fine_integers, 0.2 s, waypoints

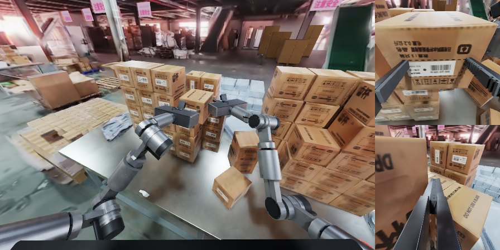R 798 -149 449, 94 30 -17, 30 -95 1, 0. L 682 -17 454, 85 -44 -29, -46 -89 1, 78. Base. Head 0 36. Camera 141 -1 754, 81 0 -58, 0 -100 0
79820,-14903,44949,-22432,-3610,-18854,0,68233,-1731,45402,22499,-5339,16730,7780,0,0,0,0,6276

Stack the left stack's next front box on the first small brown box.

77996,-16372,45076,-22432,-3610,-18854,0,66937,-2746,45635,22496,-5345,16730,7597,34,-63,-9,0,6241
